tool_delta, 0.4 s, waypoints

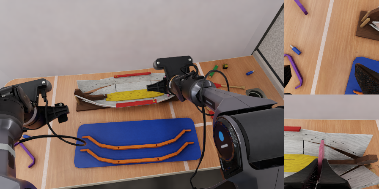R 93 563 427, -8 77 63, 99 0 13, 5. L -289 525 259, -17 94 29, 93 6 36, 97. Camera 646, 0 83 56, 100 0 0

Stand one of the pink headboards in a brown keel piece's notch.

R506498508497479498495 L500500499500500501501
